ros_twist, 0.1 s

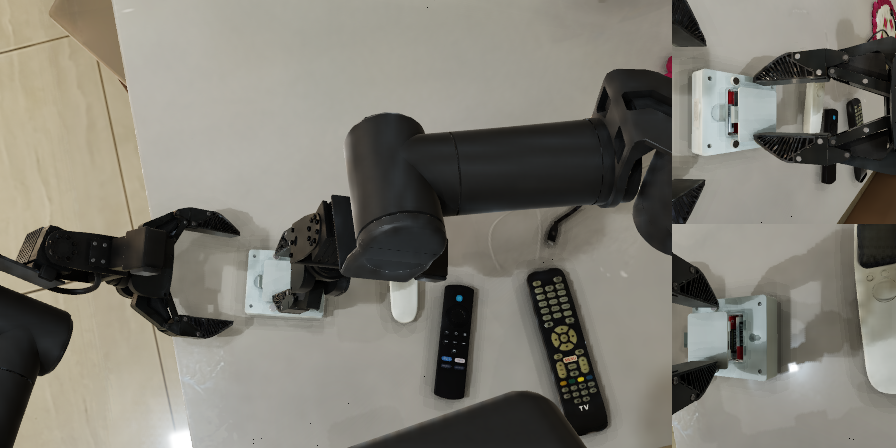R 323 68 60, 9 34 -94, -96 27 1, 50. L 339 119 34, -23 -79 -57, -96 28 0, 108. Camera 157 44 1074, 21 -5 -98, -23 -97 0

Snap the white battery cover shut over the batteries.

right_twist: {linear: {x: 0.000, y: 0.001, z: 0.010}, angular: {x: 0.00, y: 0.00, z: 0.00}}
right_gripper: {position: 0.039}
left_twist: {linear: {x: 0.000, y: 0.000, z: 0.000}, angular: {x: 0.00, y: 0.00, z: 0.00}}
left_gripper: {position: 0.108}
